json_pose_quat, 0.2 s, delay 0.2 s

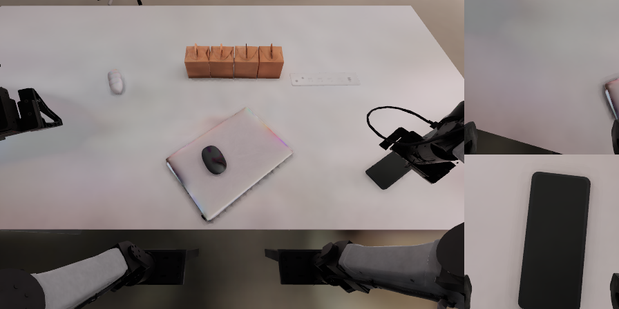R 280 -496 100, 28 -39 -88, -78 -62 3, 98. L 250 383 296, 38 12 -92, 30 -95 1, 98. Camera 59 2 583, 43 0 -90, 0 -100 0
{"right": {"position": [0.280, -0.496, 0.100], "rotation": [0.119, 0.874, -0.417, 0.217], "gripper": 0.098}, "left": {"position": [0.250, 0.383, 0.296], "rotation": [0.028, -0.968, -0.151, -0.200], "gripper": 0.098}}

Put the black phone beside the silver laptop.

{"right": {"position": [0.289, -0.523, 0.098], "rotation": [0.142, 0.840, -0.460, 0.252]}, "left": {"position": [0.250, 0.389, 0.299], "rotation": [0.027, -0.967, -0.151, -0.205]}}
